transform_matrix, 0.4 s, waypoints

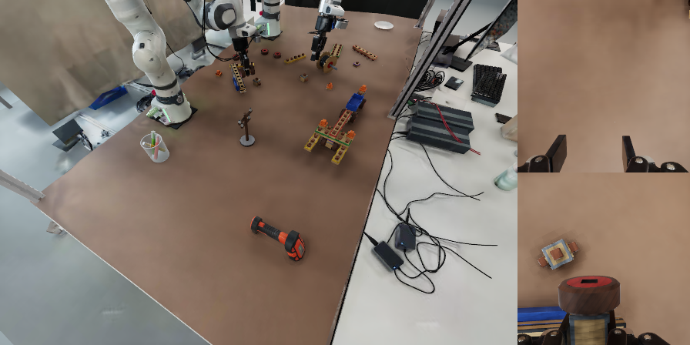R 210 -163 119, 20 -1 -98, 72 -68 16, 32. L 529 -31 206, 1 -36 -93, -4 -93 36, 53. Camera 821 -1087 765, -29 48 -83, 87 49 -2
right matrix: 0.668 0.716 0.200 0.210 0.733 -0.680 -0.014 -0.163 0.126 0.156 -0.980 0.119; gripper: 0.032
left matrix: 0.999 -0.036 0.012 0.529 -0.030 -0.934 -0.356 -0.031 0.024 0.355 -0.934 0.206; gripper: 0.053

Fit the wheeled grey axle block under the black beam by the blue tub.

right matrix: 0.696 0.718 0.017 0.162 0.718 -0.696 0.014 -0.172 0.022 0.002 -1.000 0.109; gripper: 0.000
left matrix: 0.950 -0.312 0.030 0.523 -0.295 -0.923 -0.246 -0.019 0.104 0.225 -0.969 0.197
